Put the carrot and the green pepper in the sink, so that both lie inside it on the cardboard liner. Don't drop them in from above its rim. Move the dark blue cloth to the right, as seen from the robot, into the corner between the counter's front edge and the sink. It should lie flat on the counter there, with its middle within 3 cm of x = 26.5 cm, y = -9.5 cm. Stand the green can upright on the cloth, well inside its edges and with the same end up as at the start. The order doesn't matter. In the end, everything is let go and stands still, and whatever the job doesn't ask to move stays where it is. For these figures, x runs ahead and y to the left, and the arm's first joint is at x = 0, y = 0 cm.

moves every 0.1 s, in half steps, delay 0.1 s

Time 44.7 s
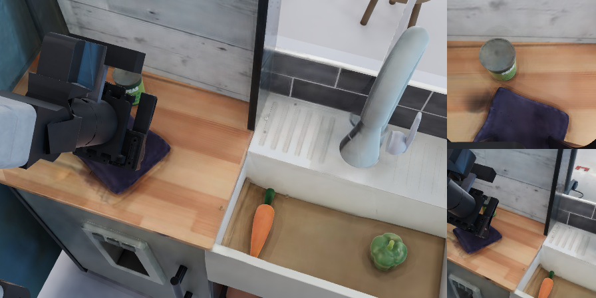C559 R465654342519580557594501467069

R567522445490454499500
R547522455490456499500
R547520458492452499500
R556520454492450499500
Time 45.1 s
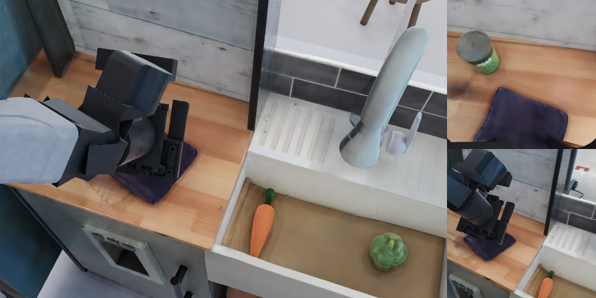C559 R475654338509580560599502483069

R551520459492460497500
R548520463495460495500
R546520462495462495500
R544520466495472495500
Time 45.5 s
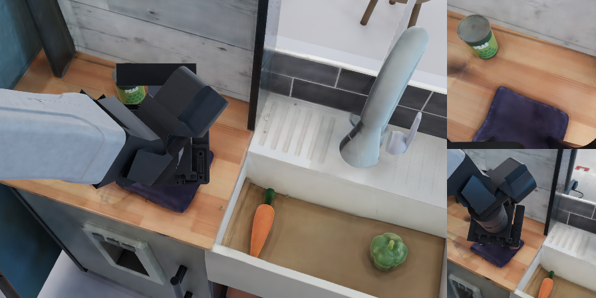C559 R482654333496580560600503503069

R530520472493482493500
R515520478491492495500
R520504485488498496500
R524486491488500496500
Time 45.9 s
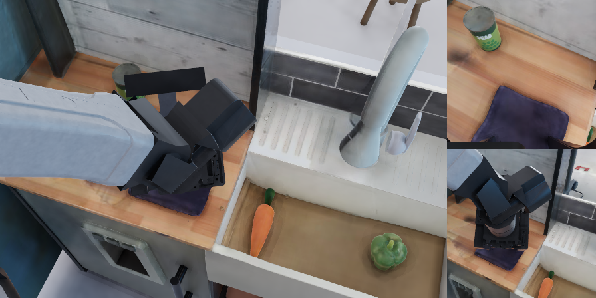C559 R485655332490579561599502514069

R530470501490502497500
R537456512495504493500
R540460518501502490500
R535470519505502491500
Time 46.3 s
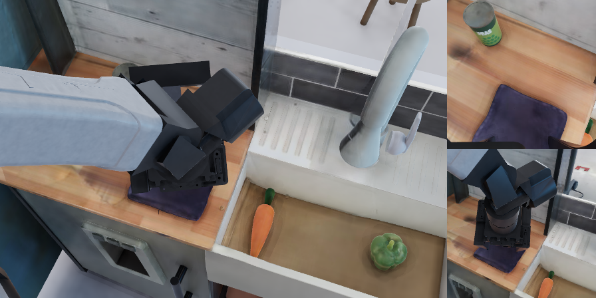C559 R486652330489583555599505513069

R525480512505502493500
R519484509503502494500
R519484509503502494500
R519484511503502494500
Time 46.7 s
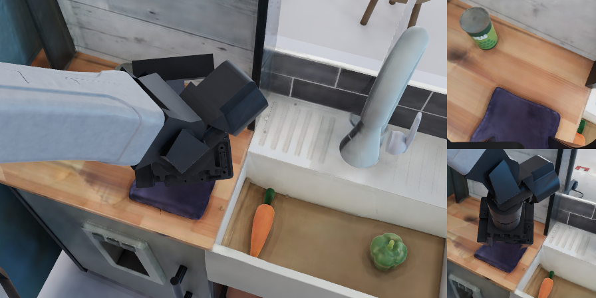C559 R487651331490583555599503513069

R517484511505500495500
R513488506
R508494503
R506496501
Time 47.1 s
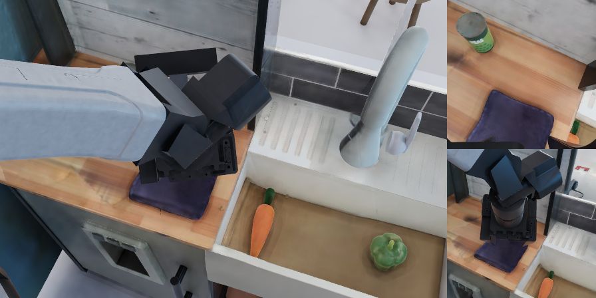C559 R489649332491582556599502513069

R502496502
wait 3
R485482516504506501500
R469466532508514499500
R453456545510524500500
